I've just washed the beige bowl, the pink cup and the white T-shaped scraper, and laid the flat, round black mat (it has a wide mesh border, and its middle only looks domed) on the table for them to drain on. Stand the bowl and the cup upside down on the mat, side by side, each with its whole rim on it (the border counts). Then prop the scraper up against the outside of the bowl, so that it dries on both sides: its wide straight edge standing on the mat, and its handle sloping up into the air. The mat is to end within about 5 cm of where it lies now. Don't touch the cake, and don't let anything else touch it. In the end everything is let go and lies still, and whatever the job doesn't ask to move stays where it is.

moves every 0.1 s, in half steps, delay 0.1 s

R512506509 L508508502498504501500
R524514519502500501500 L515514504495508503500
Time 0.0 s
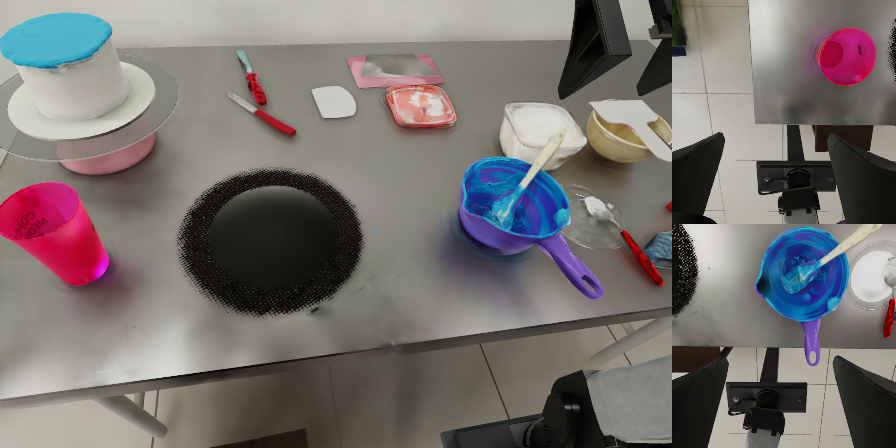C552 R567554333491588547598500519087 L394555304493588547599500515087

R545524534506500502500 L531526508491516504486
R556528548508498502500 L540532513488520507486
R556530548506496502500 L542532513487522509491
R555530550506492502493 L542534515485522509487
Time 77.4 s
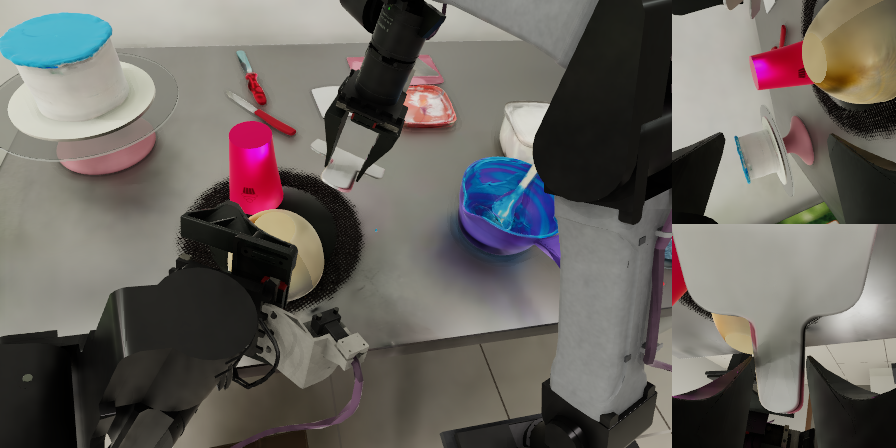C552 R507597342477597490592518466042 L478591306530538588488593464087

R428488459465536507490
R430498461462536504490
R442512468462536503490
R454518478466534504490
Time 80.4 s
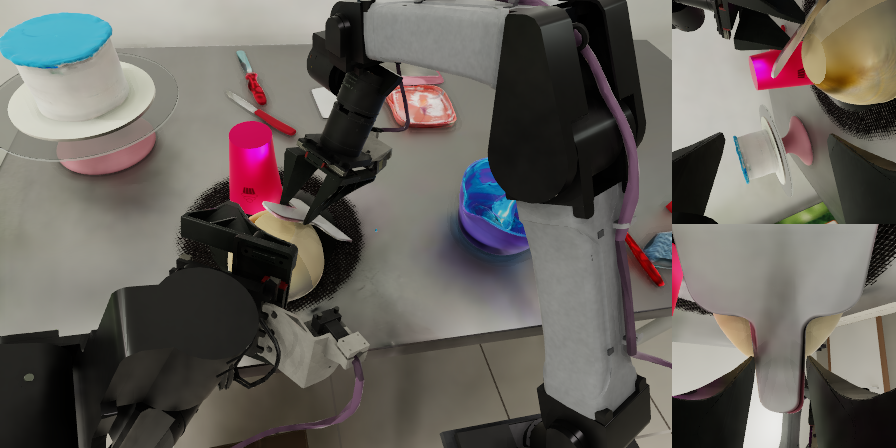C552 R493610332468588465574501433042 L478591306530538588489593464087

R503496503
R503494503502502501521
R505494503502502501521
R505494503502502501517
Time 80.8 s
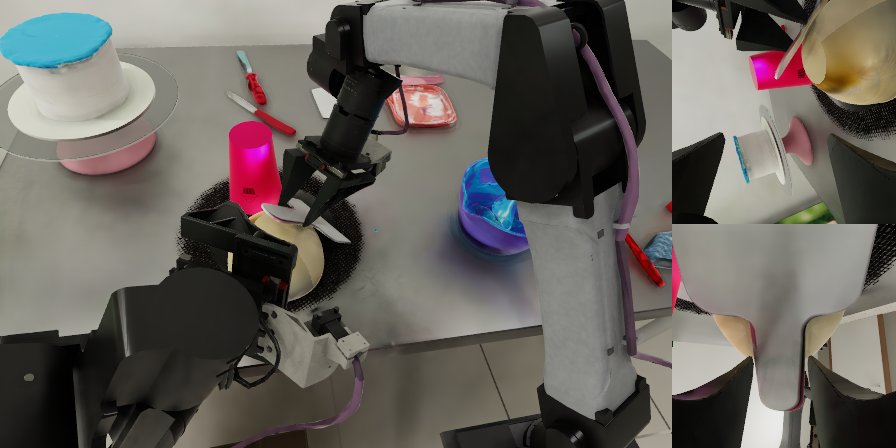C552 R493610332467588465574500433053 L478591306530538588489593464087

R505492505
R503490505
R501490502
R504480507
R510470511
R519444513506500502508
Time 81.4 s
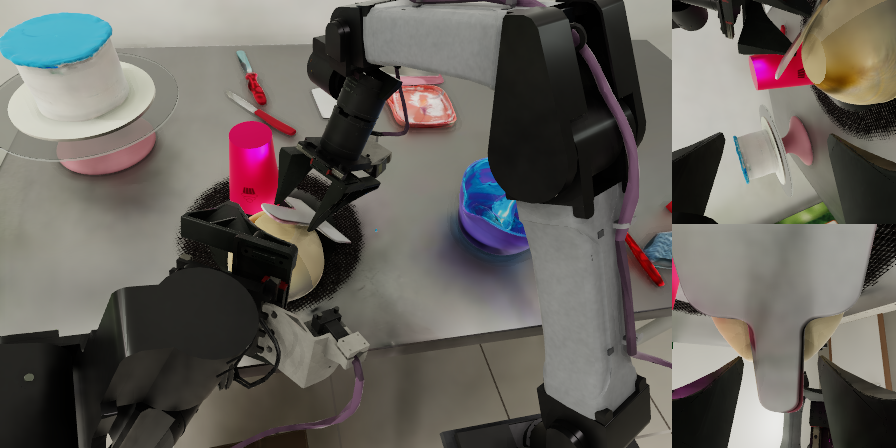C552 R493610331468588464574499433062 L478591306530538588489593464087

R528422520508500502508
R539408502509498504517
R542400482513496505513
R542406457513496505513
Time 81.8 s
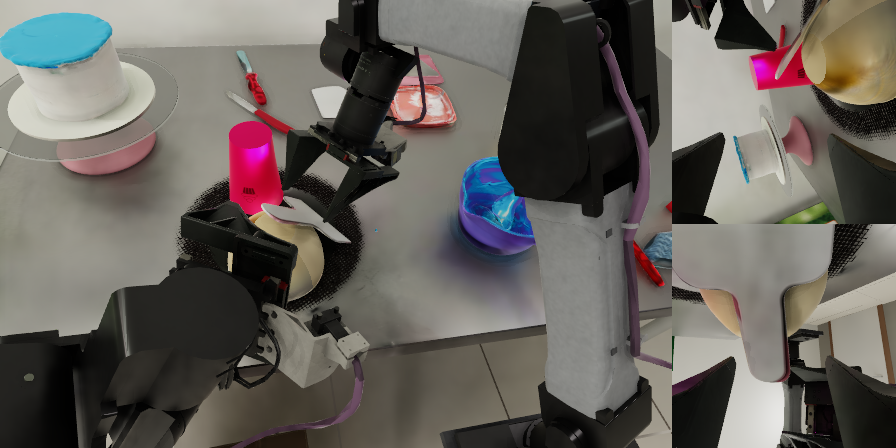C552 R497601331468587462573497431078 L478591306530538588489593464087

R543422439510496503506
R537452446504496501500
R528470458
R518488478
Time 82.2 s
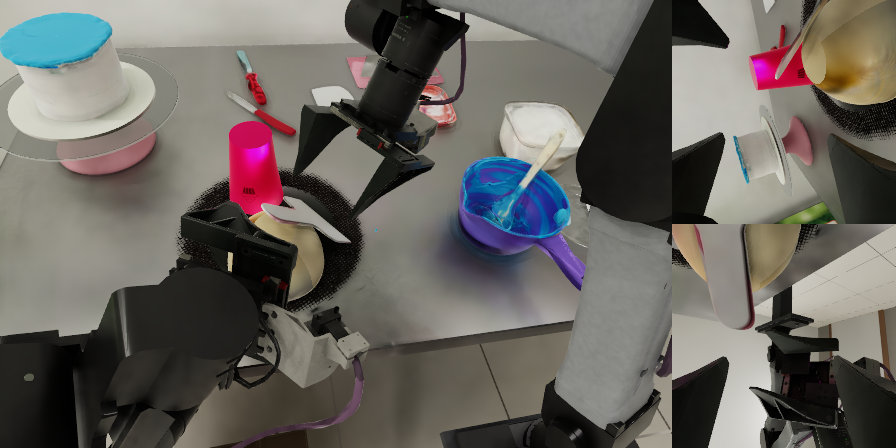C552 R502589323466588467573502431086 L478591306530538588489593464087

R512494487
R510494492
R508494494
R508494494
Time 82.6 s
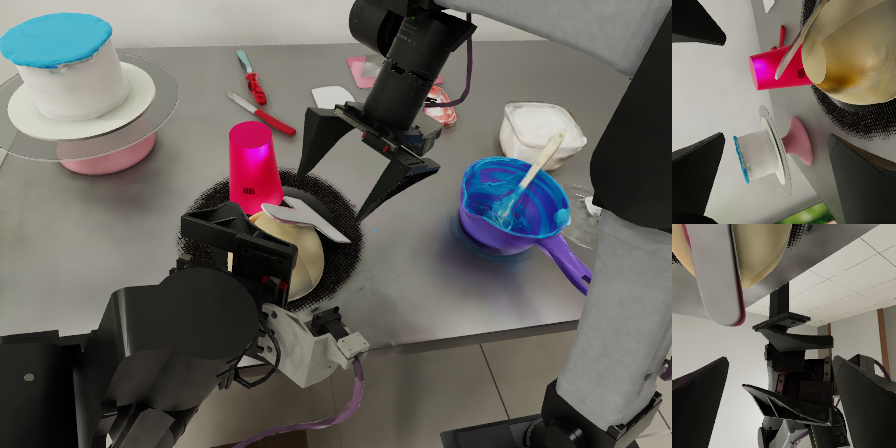C552 R503588321466588466573502431086 L478591306530538588489593464087

R508494494
R507494496
R507496498
R504500499
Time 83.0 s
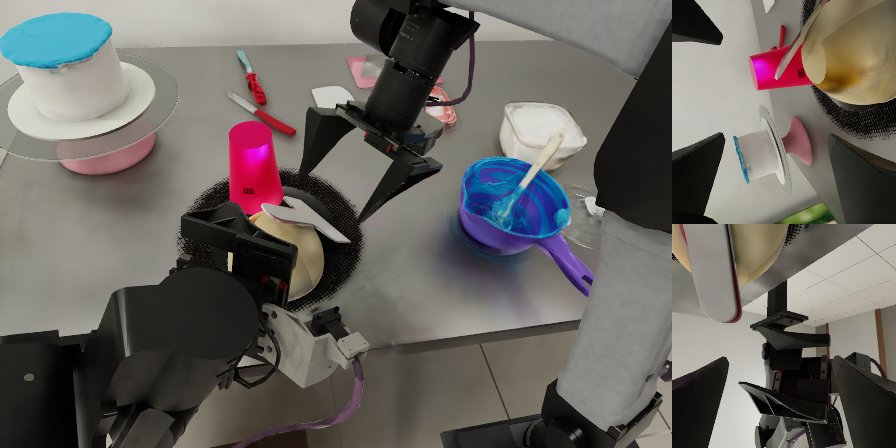C552 R504587320466588466574502432086 L478591306530538588489593464087

R504502501
hold
hold
hold
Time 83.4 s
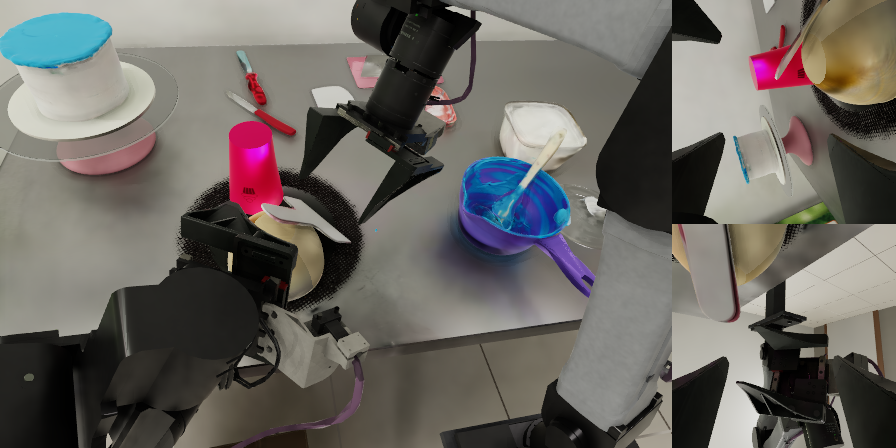C552 R504587320467588466574502433086 L478591306530538588489593464087

hold
hold
hold
hold
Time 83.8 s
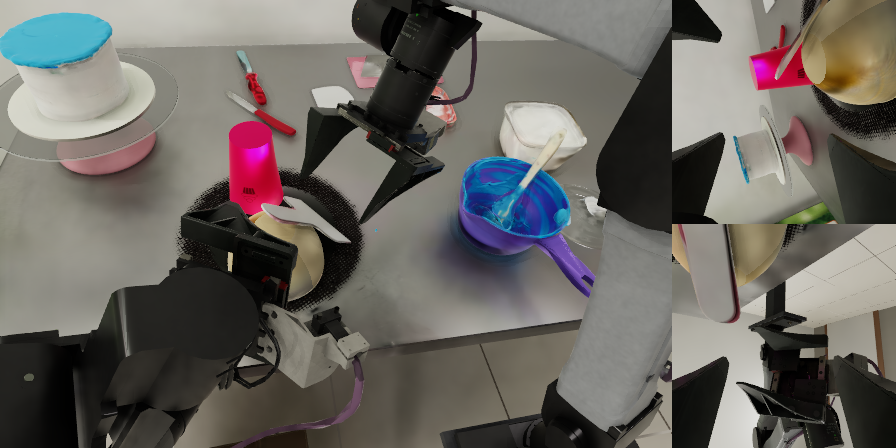C552 R504587320467588466574502433086 L478591306530538588489593464087

hold
hold
hold
hold
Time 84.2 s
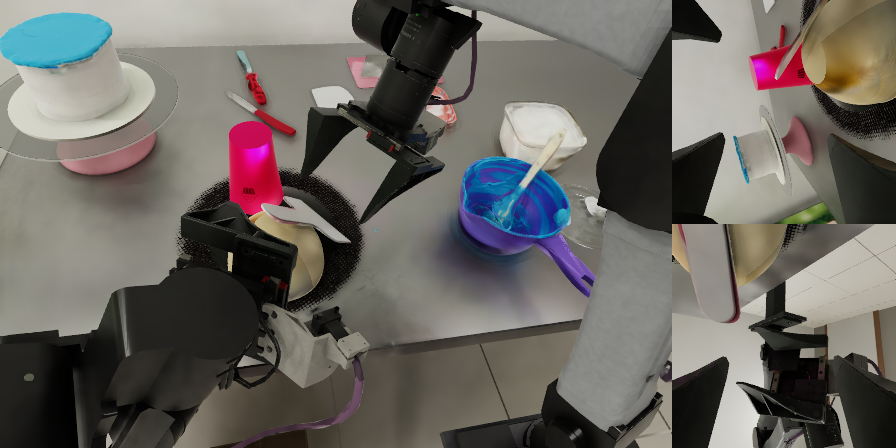C552 R504587320467588466574502433086 L478591306530538588489593464087

hold
hold
hold
hold
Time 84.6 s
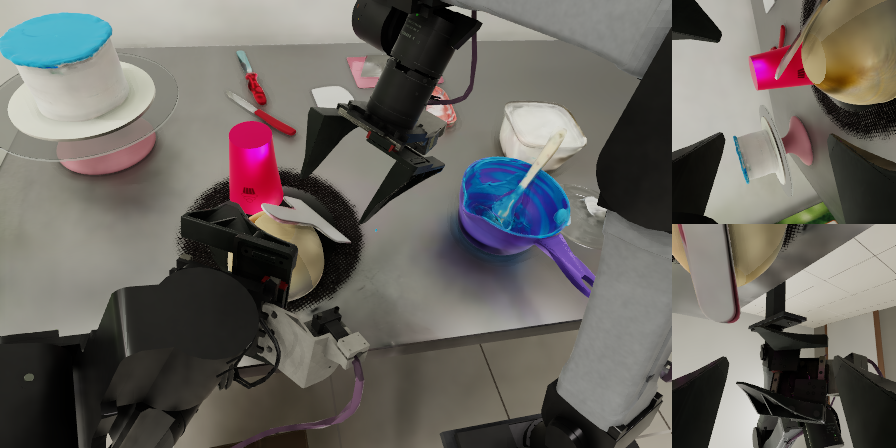C552 R504587320467588466574502433086 L478591306530538588489593464087

done
